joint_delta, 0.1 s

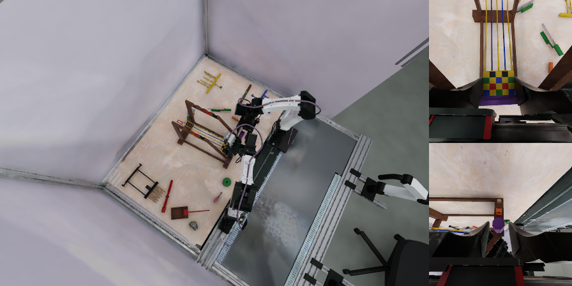R joints 23 78 54 -60 -14 109, 199 -136 109, -3 29 -96, -100 -9 0, 47. L joints -72 102 69 -31 -55 -61, 240 -17 116, 85 2 -52, 4 -100 2, 72. Camera 128 300 1298, 15 -24 -96, -84 -54 1

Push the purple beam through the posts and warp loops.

R483494551430505482501 L500500500500500500459
